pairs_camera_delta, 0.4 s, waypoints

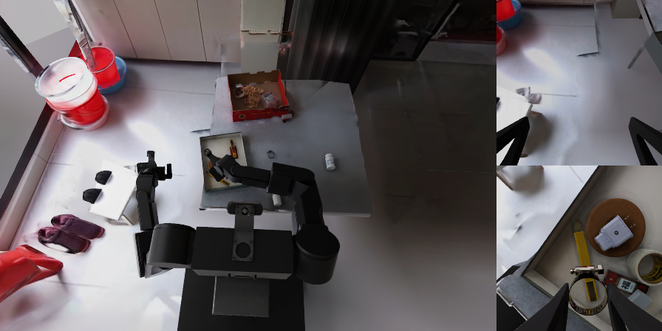R -135 32 1300, -27 22 94, 69 -64 35, 36. L -407 -1 1302, 0 -40 92, 100 4 2, 99. Camera 1255, 1 -47 -88

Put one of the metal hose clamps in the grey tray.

R: position x=-18 y=+17 z=+29 rotation rx=-0.7 ry=+2.1 rz=+2.6 grip=-36 | L: position x=+0 y=+0 z=+0
